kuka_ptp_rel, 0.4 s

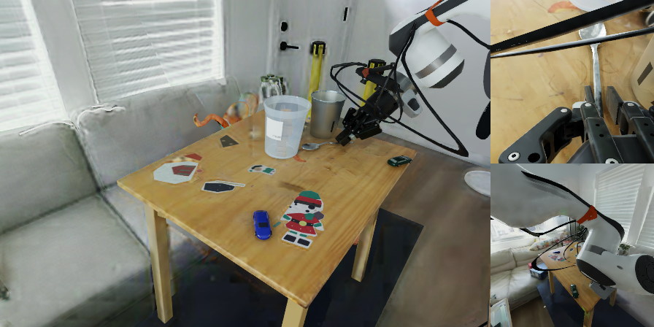R joints -23 9 -16 -121 58 115 58, 541 -210 17, 47 58 -67, 77 -63 0, 20. Camera 323 605 420, 48 -71 -52, -83 -56 0

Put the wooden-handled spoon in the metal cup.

PTP_REL {A1 -0.09, A2 0.21, A3 0.20, A4 0.11, A5 -0.01, A6 0.11, A7 -0.15}
GRIP(17.9)
